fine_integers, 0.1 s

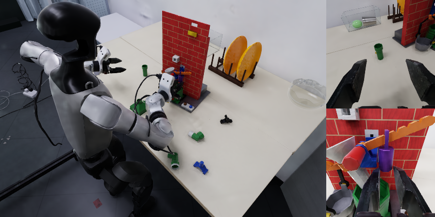R 389 -27 109, 98 20 -2, 20 -98 1, 18. L 262 231 120, 95 -19 -25, -23 -96 -14, 59. Camera -118 -534 683, 44 54 -72, 77 -64 0
38868,-2716,10916,-21389,-2273,-21007,1811,26150,23146,11976,24240,-4217,18997,5905

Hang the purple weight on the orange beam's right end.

38909,-2757,11013,-21353,-2375,-21095,0,26156,23145,11963,24245,-4222,18999,5960
